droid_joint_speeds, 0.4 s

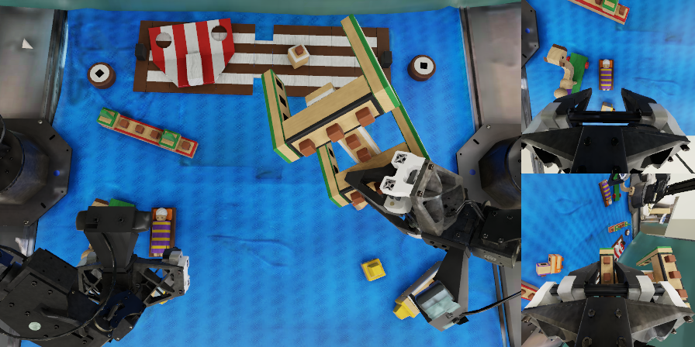R joints 33 -20 36 -52 56 -7, -59 -122 227, 34 69 -64, 29 57 77, 31. L joints -40 8 23 18 74 -138, -149 185 79, 39 -1 -92, 1 -100 1, 62. Camera -138 9 678, 20 0 -98, 1 -100 0

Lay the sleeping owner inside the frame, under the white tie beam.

[-0.04, -0.14, 0.09, 0.14, -0.12, 0.54, 1.00, 0.00, 0.02, 0.06, 0.01, -0.08, -0.03, 0.00]
